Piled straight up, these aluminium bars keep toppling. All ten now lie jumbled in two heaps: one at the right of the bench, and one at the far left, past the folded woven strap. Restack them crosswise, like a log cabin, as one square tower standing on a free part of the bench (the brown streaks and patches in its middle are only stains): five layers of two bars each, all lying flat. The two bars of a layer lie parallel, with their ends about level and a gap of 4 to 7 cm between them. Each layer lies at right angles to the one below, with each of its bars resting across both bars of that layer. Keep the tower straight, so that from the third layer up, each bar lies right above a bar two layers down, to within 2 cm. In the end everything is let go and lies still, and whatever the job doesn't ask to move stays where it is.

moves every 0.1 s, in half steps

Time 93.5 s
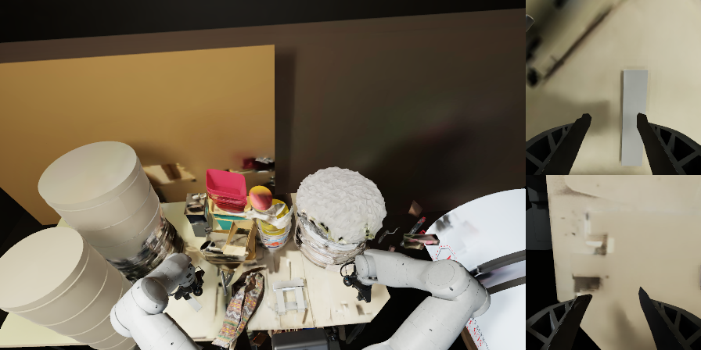C545 R590799364500600500492500600050e613671319 L414803366502600502435503424047e415677313

L430524496
L456516496
L470510496e489518493
L488506497e491512493
hold
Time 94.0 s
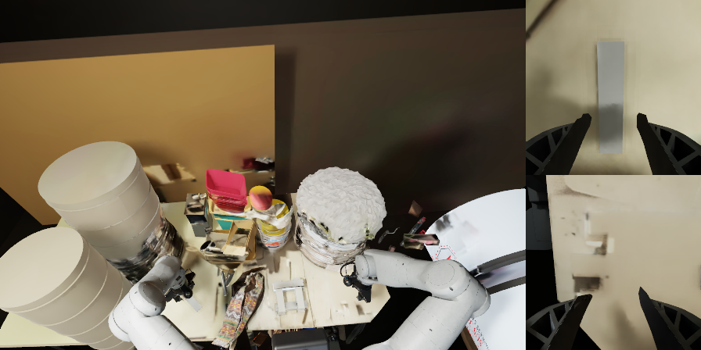C545 R590799364500600500492500600050e613671319 L403806366501600502435502424047e412682312

hold
hold
hold
L500516500498502500500
L500532500
L502548498
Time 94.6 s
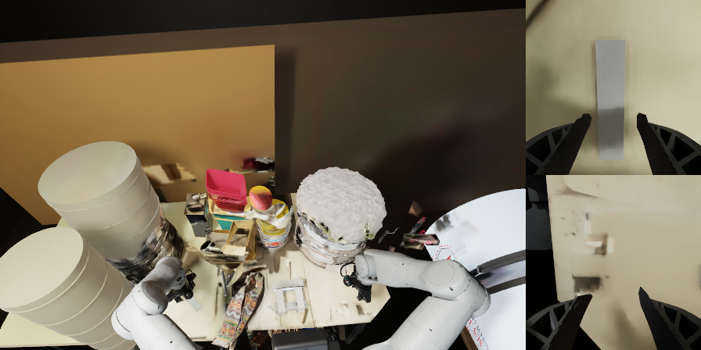C545 R590799364500600500492500600050e613671319 L403809366501600501434502425047e413684313

L502554498
L502542496
L502528496
L502512500
L502504502
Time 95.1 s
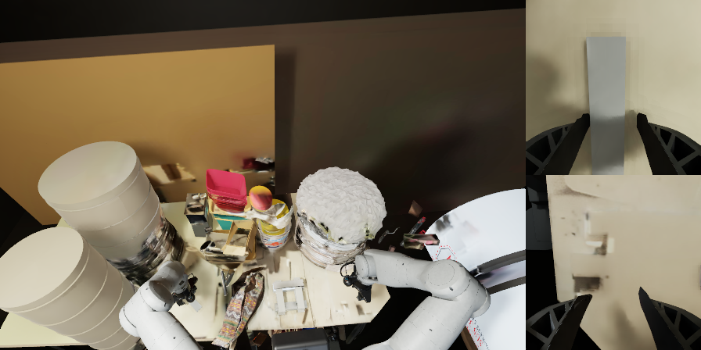C545 R590799364500600500492500600050e613671319 L403818365501600501434501425047e414690316

hold
hold
hold
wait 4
L502500500498500500460
L504500502498500500460
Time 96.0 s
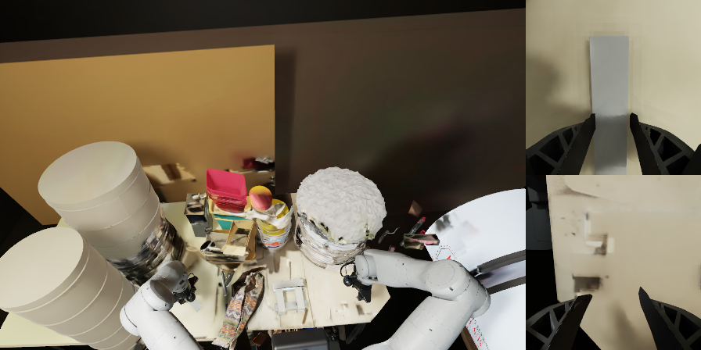C545 R590799364500600500492500600050e613671319 L404818366501600501434501425032e414690316

L502500502500500502465
L500500500500500502472
L500486500500500500472
L498472498500500500472
L514438499500496500490
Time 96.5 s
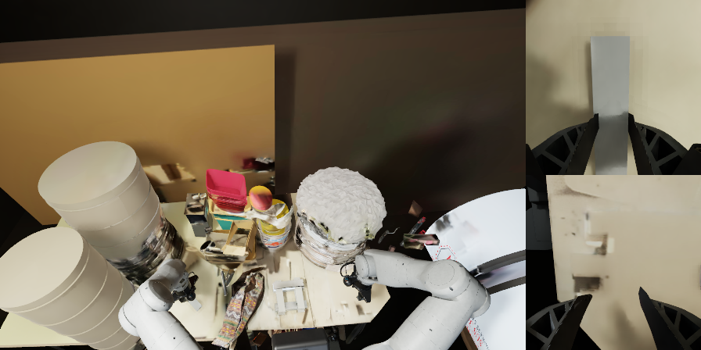C545 R590799364500600500492500600050e613671319 L404814365501600500434500425029e414687316

L530416498500492500490
L576414504504486500490
L608424499504482500490
L635444491500480498490
L641456495500478498490
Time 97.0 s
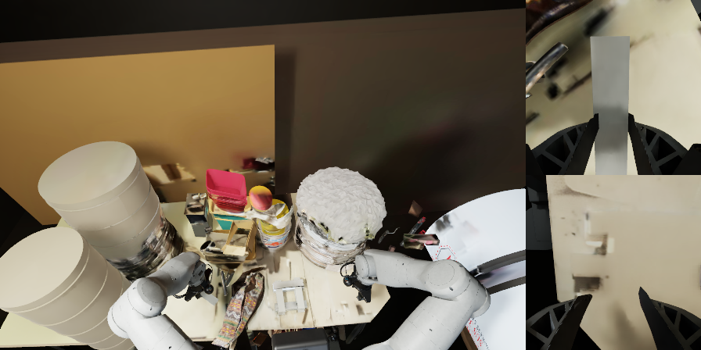C545 R590799364500600500492500600050e613671319 L428798364501600501449501414029e416674312

L645472490500478500490e519486512
L643478488500476500490e519498518
L648486484498474498490
L646492484498474500490
L648498484500474500490
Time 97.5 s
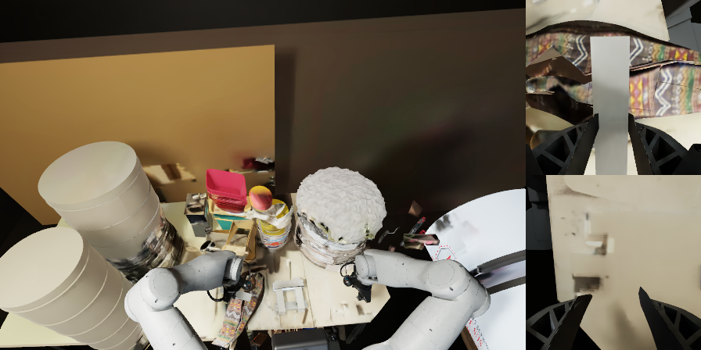C545 R590799364500600500492500600050e613671319 L463793362500600501473501404029e425673319

L648504482498474498490e544536550
L648510482498474498490e552548554
L650516482498474498490
L644522482498478500490
L638526483498482498490
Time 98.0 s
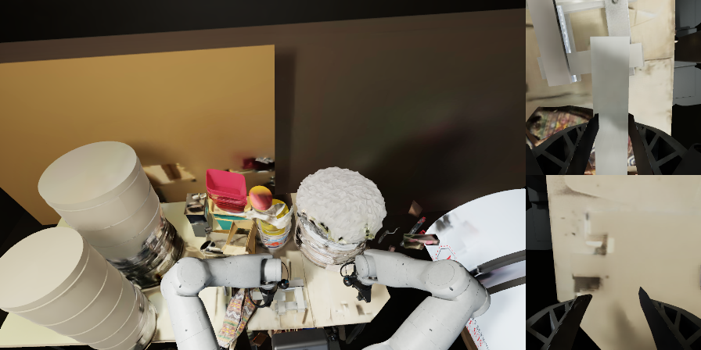C545 R590799364500600500492500600050e613671319 L495795360499600502496502400029e438683331

L622534484498484498490e585548541
L608538483498486498490e588540531
L571546490500492502490
L551552490498494500490
L523550492
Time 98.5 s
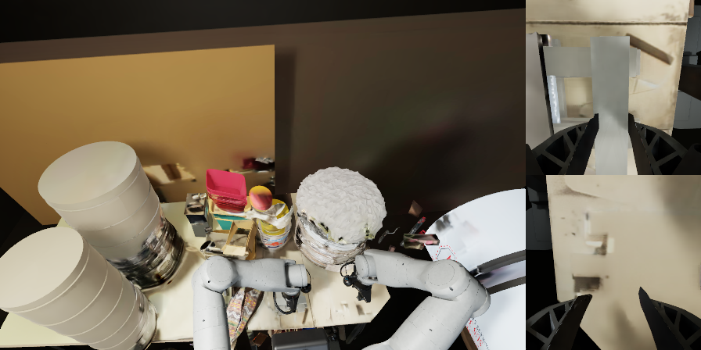C545 R590799364500600500492500600050e613671319 L519806357500600501508501400029e455695338

L509542493e538502505
L500528498e538482503
L494514505
L495504508
L498502502e508494501
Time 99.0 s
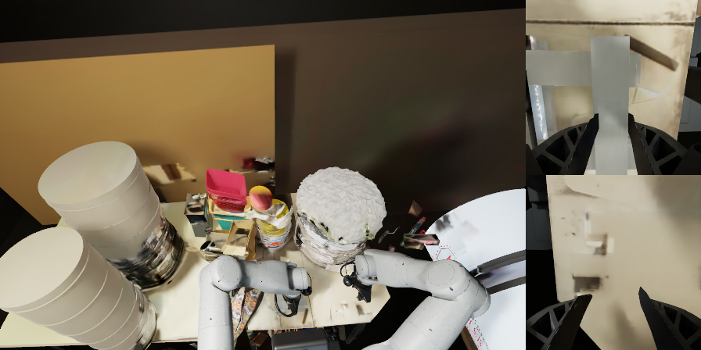C545 R590799364500600500492500600050e613671319 L520811357500600500508500400029e460695339

Le508492501
hold
hold
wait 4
L498500500500498502532
L498500500500500502532
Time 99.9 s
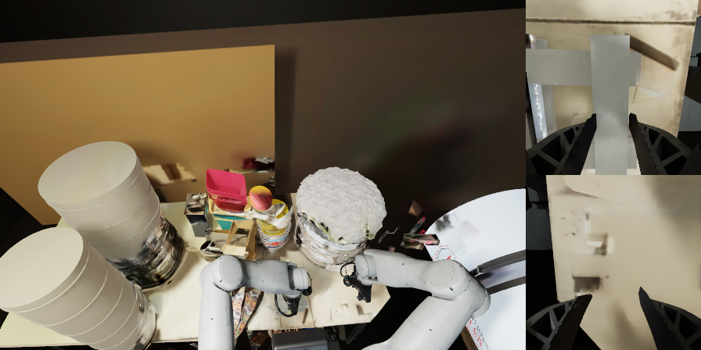C545 R590799364500600500492500600050e613671319 L519811357500600500509500400043e461694339

L500500500500500500526
L500500500500500498507
hold
hold
hold
L502488502
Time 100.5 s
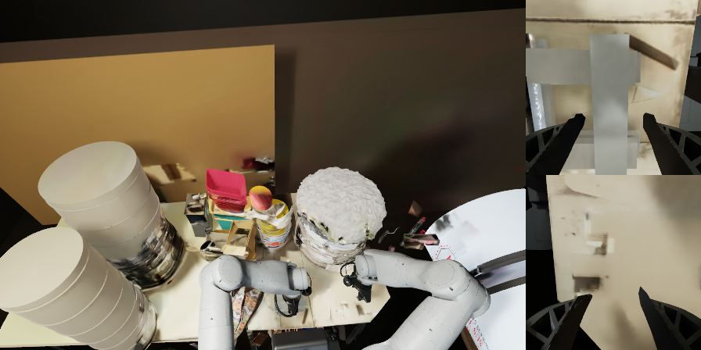C545 R590799364500600500492500600050e613671319 L519811357500600500509500400059e461693339

L502476502
L486448499e501438490
L472430496e491414483
L430424500
L404430492
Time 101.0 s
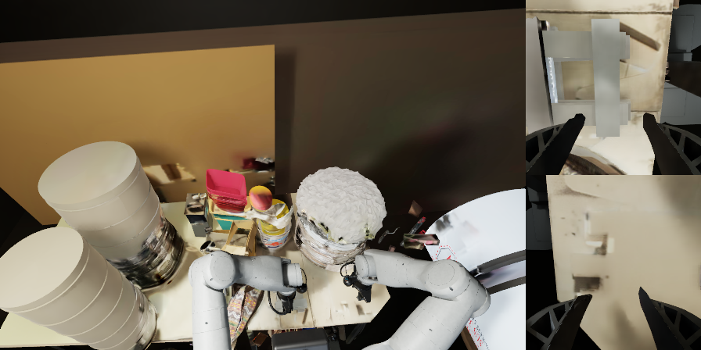C545 R590799364500600500492500600050e613671319 L511798355500600500508500400059e456679335

L395446489
L407458488e443434455
L425470490e463446461
L436474495
L458482497
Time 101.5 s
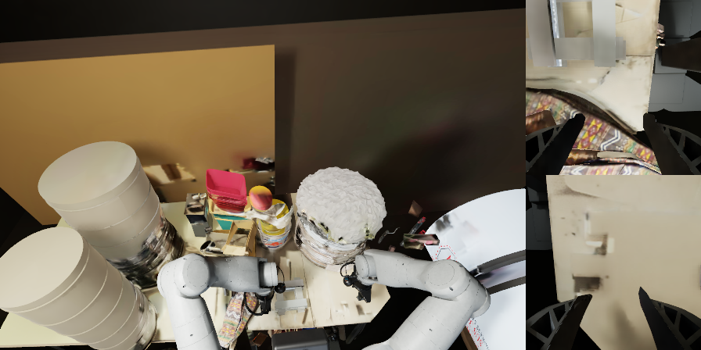C545 R590799364500600500492500600050e613671319 L491790352500600500508500400059e443667326

L474490498
L490494499
L496498500
hold
hold
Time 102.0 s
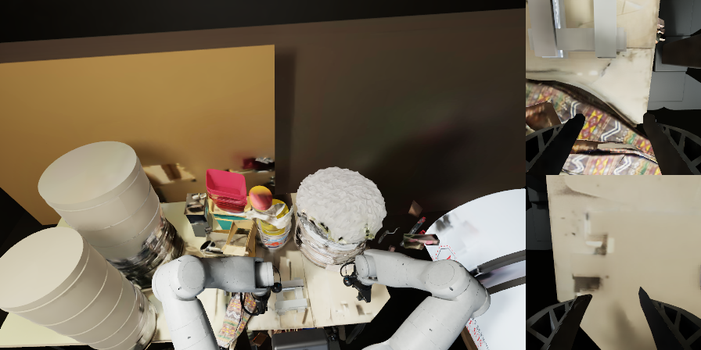C545 R590799364500600500492500600050e613671319 L489789352500600501509501400059e441665325

hold
hold
hold
hold
hold
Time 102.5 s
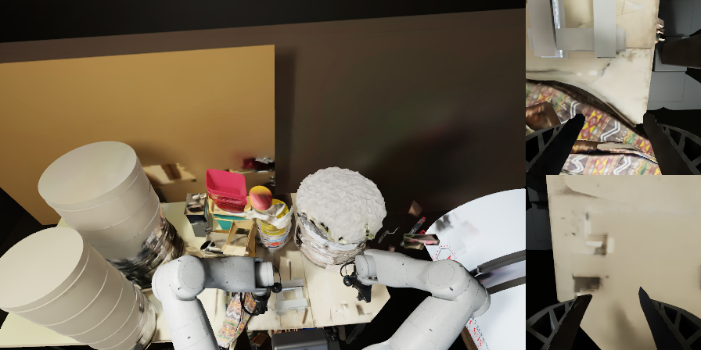C545 R590799364500600500492500600050e613671319 L489789352500600501509501400059e441665325

hold
hold
hold
hold
hold
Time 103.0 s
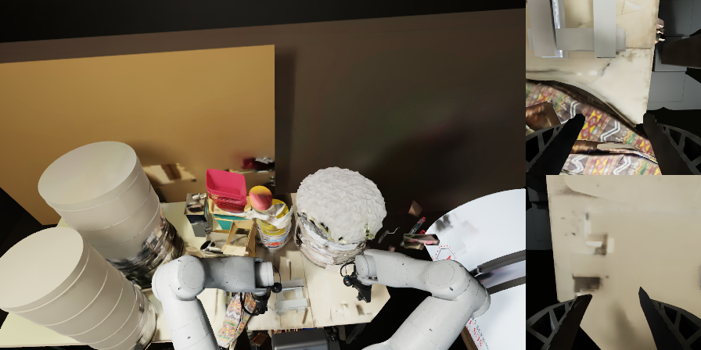C545 R590799364500600500492500600050e613671319 L489789352500600501509500400059e441665325

done
